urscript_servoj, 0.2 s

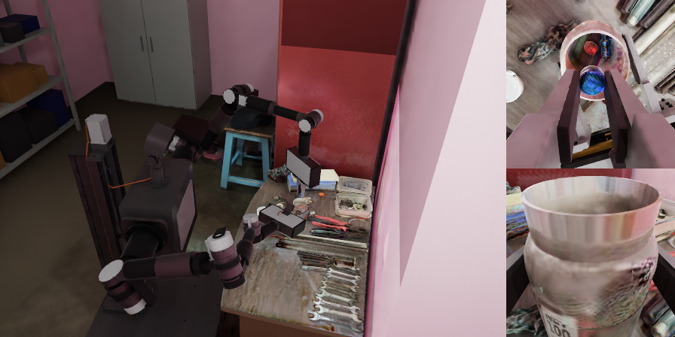R joints 24 81 -21 -105 8 30 111, 577 88 100, 51 83 -21, 85 -53 0, 59. L joints -59 97 60 -59 11 -90 114, 580 95 177, 1 1 -100, 59 -81 0, 12. Torso joints 227. Base. Camera 532 -1170 1146, -9 82 -56, 99 11 0
servoj([0.4179, 1.4108, -0.3580, -1.8366, 0.1426, 0.5182, 1.9313]) # right
rq_move(72) # right
servoj([-1.0211, 1.6905, 1.0428, -1.0298, 0.1853, -1.5748, 1.9974]) # left
rq_move(217) # left
set_torso([0.227])
set_base([0.000, 0.000, 0.0000])

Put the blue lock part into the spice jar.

servoj([0.4152, 1.4129, -0.3541, -1.8397, 0.1390, 0.5251, 1.9313]) # right
rq_move(201) # right
servoj([-1.0049, 1.6903, 1.0186, -1.0445, 0.2139, -1.5536, 1.9747]) # left
rq_move(255) # left
set_base([0.000, 0.000, -0.0004])
